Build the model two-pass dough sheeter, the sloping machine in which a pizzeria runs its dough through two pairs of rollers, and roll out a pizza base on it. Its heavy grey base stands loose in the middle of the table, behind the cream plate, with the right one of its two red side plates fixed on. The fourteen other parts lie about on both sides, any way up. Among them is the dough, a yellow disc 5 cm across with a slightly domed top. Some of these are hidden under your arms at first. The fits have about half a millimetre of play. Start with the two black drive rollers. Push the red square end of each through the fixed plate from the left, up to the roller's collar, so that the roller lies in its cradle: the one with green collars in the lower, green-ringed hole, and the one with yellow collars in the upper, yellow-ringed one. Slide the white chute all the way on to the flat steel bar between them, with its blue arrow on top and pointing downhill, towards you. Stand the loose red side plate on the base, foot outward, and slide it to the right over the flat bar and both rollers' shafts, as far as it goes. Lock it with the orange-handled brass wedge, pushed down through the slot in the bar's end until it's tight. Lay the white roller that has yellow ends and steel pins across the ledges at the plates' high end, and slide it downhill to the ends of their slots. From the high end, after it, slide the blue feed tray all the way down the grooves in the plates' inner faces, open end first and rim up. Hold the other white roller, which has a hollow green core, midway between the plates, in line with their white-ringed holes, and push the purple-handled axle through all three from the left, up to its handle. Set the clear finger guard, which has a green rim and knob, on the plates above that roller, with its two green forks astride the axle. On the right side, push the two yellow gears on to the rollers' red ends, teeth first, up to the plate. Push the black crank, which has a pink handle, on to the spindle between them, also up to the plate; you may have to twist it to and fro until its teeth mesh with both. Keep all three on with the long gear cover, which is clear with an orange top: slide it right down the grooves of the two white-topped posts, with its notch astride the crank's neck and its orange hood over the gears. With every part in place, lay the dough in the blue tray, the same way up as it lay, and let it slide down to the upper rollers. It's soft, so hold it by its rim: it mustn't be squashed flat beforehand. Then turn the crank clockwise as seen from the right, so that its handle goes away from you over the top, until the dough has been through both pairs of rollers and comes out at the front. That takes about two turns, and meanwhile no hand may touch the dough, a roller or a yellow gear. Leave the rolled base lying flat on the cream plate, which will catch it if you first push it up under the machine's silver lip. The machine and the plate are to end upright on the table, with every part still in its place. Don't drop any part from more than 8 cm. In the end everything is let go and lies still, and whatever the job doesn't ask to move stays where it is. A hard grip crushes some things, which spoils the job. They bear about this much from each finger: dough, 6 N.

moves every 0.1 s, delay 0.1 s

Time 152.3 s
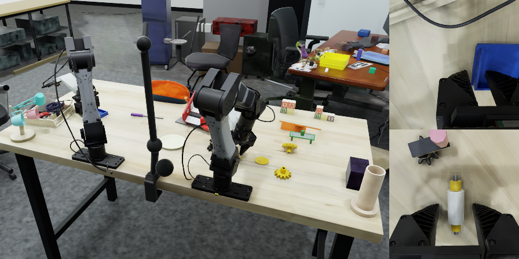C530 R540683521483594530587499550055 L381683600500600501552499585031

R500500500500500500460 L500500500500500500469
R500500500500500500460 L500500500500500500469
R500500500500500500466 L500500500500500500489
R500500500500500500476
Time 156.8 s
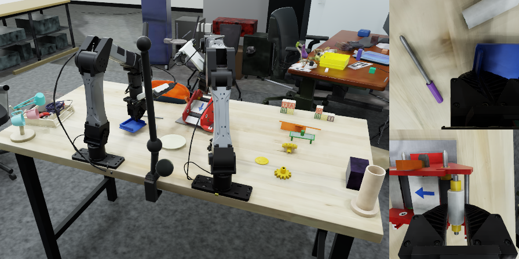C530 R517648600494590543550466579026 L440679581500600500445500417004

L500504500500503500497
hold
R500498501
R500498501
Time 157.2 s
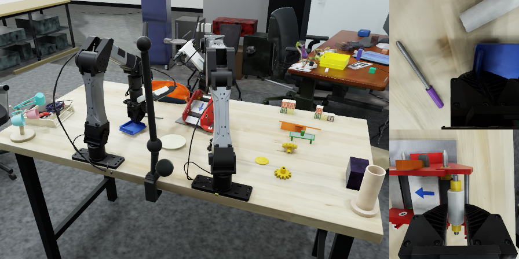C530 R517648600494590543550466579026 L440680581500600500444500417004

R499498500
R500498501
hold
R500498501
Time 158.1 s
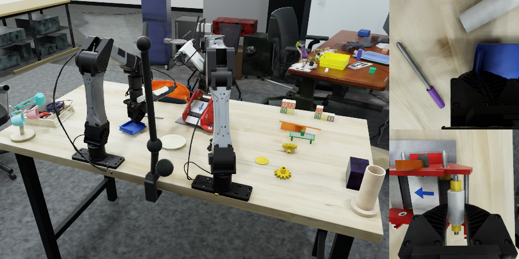C530 R517648600494590543550465579025 L440680581500600500442500418004

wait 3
R499502500 L500501500
R498503501 L501503501
R497504501 L501505500501501500497
R496505501 L500506498
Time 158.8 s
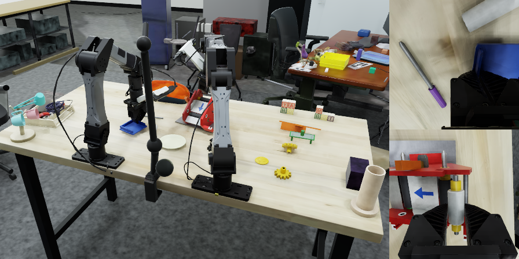C530 R517648600494590543550465579025 L441680583501600502442502418004

R495505501 L498508496
R496505501 L498508495
R497506500 L498507495
R497506499 L497506495
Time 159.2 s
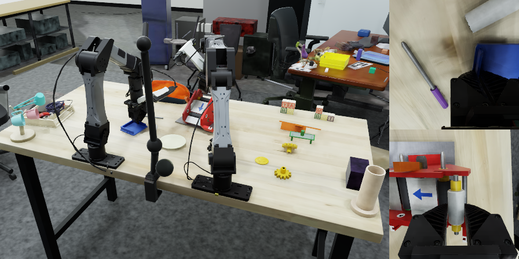C530 R517648601494590544550465579025 L441681583501600503442503418004

R497506499 L498505495
R497505499 L498504496
R497505498 L498504496
R497506497 L498504496
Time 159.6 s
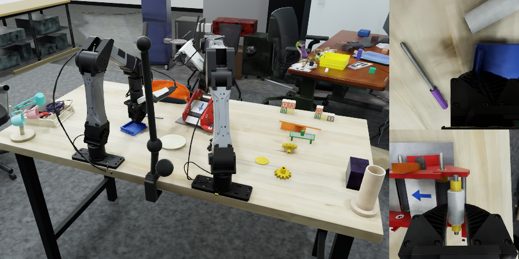C530 R517648602494589545550464579025 L441681583501600503442503419004

R498506497 L498504496
R500505497 L498503497
R500503498 L499502498
hold
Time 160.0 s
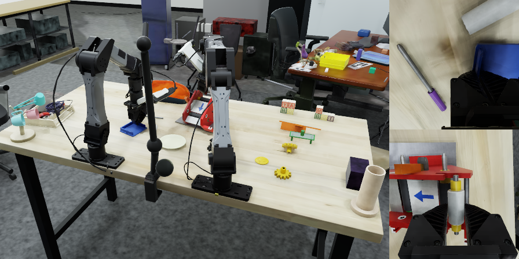C530 R516649601494590544550465579025 L440682582501600501442501419004

hold
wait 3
R500501500 L500500500501500500523
R500502500 L500500500500500500523
R500503501 L500490499500500500515
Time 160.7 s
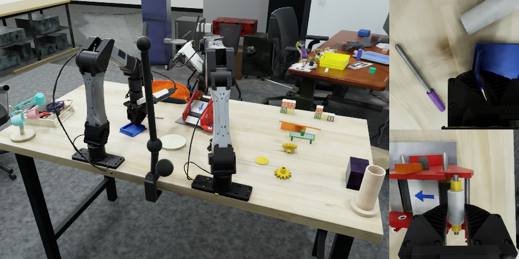C530 R516650601494590543550465579025 L440682581500600501442501419025

R500503501 L500479500
R500503501 L499470506503495495500
R500503501 L500462518508490490500
R500502501499500500490 L497462524511481483500
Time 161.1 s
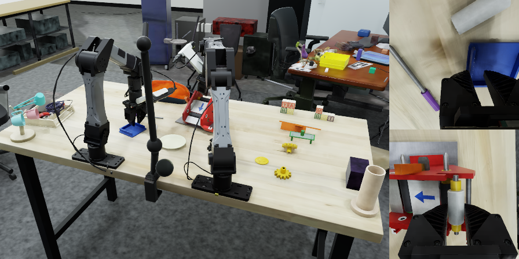C530 R516651601494590543550466579025 L438678580500600499443499418025

R500502502 L494465527512474477500
R499501502 L492470527511469472500
R499500503 L491475522508468470500
R499500504 L491478518506469468524
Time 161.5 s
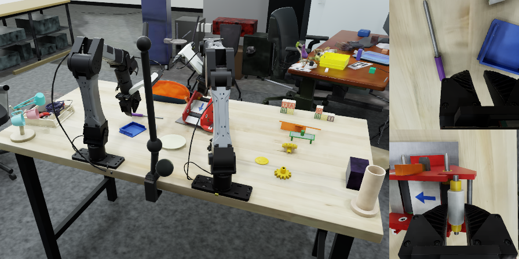C530 R516652601494590543550466580025 L433671589519597515472520406025

R499500504 L493477519506470466524
R500500505501500500490 L493475520507471463535
R500499505 L494473521508473462524
R500500505 L493471521507475460533
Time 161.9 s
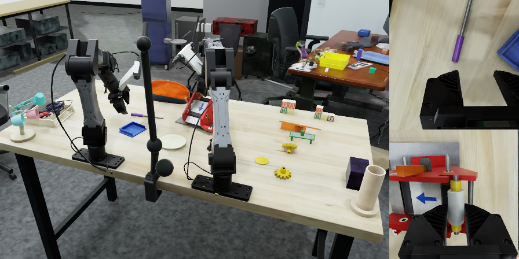C530 R515652601494590542550466580025 L426667598539585534512533406071

R499500506 L493469521507477459522
R499500506 L492467523508479457511
R498500507 L491466523508482455500
R498500507 L490466523506486454500
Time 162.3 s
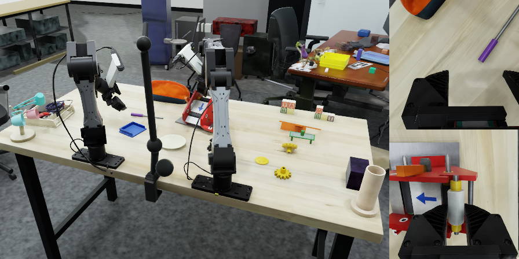C530 R515652601494590542550466580025 L420659609554561558547536419092

R498500507 L489469522504490453500
R498500507 L488471521503495454500
R498500507 L487472519500499456500
R499500507 L488476515497503460500
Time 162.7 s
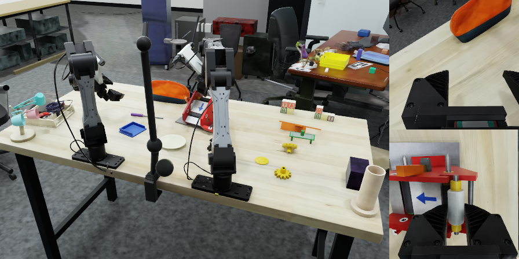C530 R515652601494590542550466580025 L412650622564527572566528431092

R498500507 L488479513494505465500
R498500507 L489482510492507471500
R498500507 L488482511492507477500
R498500507 L491484507494505485500
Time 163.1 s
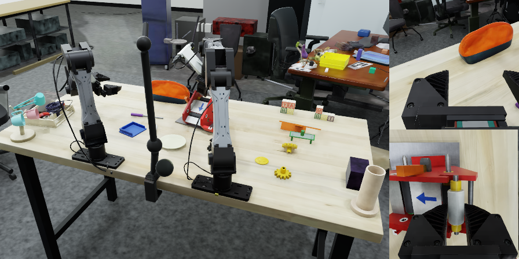C530 R515652601494590542550466580025 L409646627571508570569510428092

R498500507 L495488502495503490500
R498500507 L496490499497502494500
R498500507 L496492500499502497500
R498500507 L495493501
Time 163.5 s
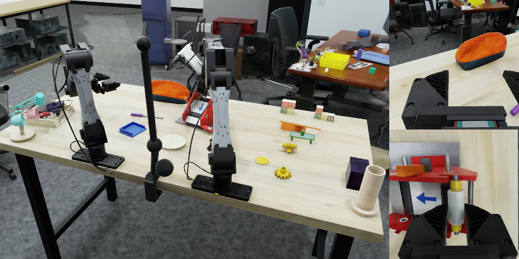C530 R515652601494590542550466580025 L409644628573506568568501426092

R498500507 L495493501
R498500507 L495494501
R498500507 L497497501
R498500507 L499498501
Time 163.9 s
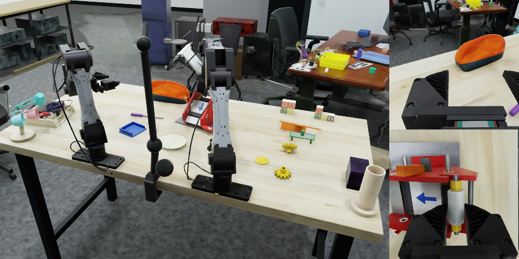C530 R515652601494590542550466580025 L407643628574505567567501426092

R498500507
R498500507
R498500507
R499500508503499501490
R501500508504498503490
R500501508505497504490
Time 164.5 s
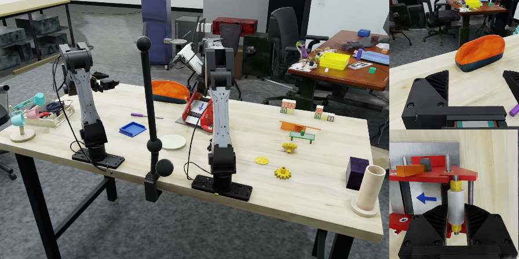C530 R515652601493590542550466580026 L407643628574505567567501426092

R499501508506496505490
R499501507505497505514
R500500505504497504506
R499499505504498503500
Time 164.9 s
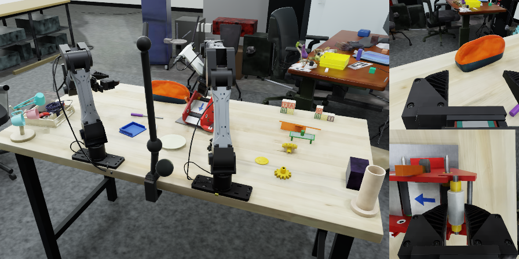C530 R515652603490588547549463579034 L407643628574505567567501426092

R500499498500498503500
R501497498
R501495499
R502495499
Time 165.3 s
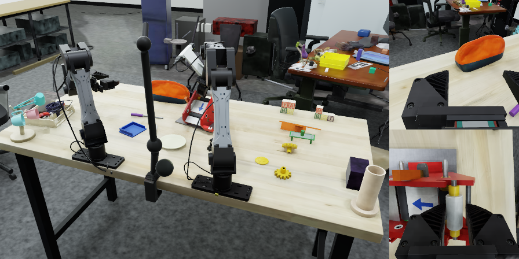C530 R515653603489588547549464579031 L407643628574505567567501426092

R502495499
R502495499
R502495499
R501496499
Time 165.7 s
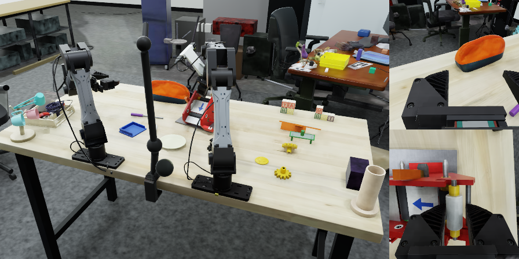C530 R515653603487587547549465580031 L407643628574505567567501426092

R501495499
R501496500
R501496500
R501495500
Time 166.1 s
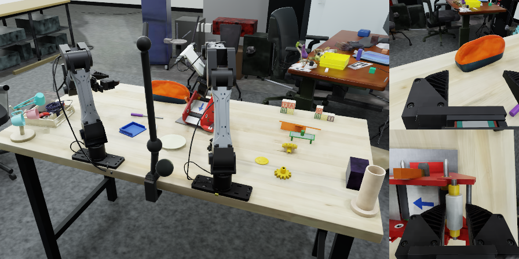C530 R515653603487588546549465580031 L407643628574505567567501426092

R501496500
R501496500
R501496500
R501496500
R501496500
R501496500
R500496500
